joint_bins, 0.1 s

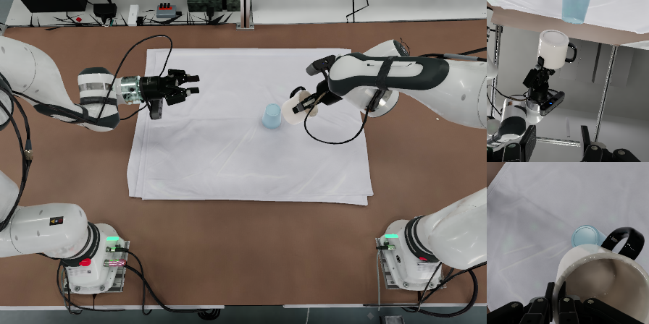R joints 33 -4 4 -142 59 151 -48, 408 -159 201, 7 57 -82, 60 -68 -41, 8. L joints 6 18 -18 -135 -101 100 -36, 473 172 255, 7 -100 3, 99 6 -14, 50. Camera -110 17 1029, 37 1 -93, -1 -100 -1

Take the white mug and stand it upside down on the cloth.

130 131 126 131 150 123 108 1 128 128 128 130 129 129 111 143
